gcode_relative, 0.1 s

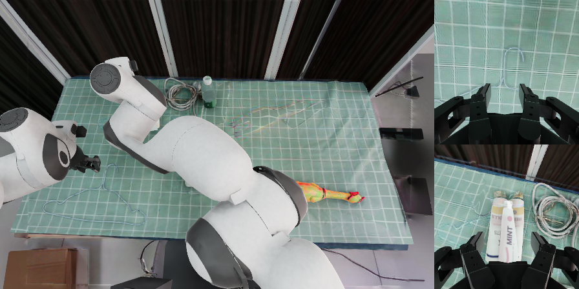R 680 307 186, 47 17 -87, 32 -95 -1, 65. L 418 435 125, 0 0 -100, 11 -99 0, 40. Camera 200 -28 884, 41 5 -91, 8 -100 -2

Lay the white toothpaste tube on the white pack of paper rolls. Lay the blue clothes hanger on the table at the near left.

T1 G91 G1 X0.0 Y0.0 Z0.0 A0.0 B0.0 C0.0 S65.5
T2 G91 G1 X0.0 Y0.0 Z0.0 A0.0 B0.0 C0.0 S39.8
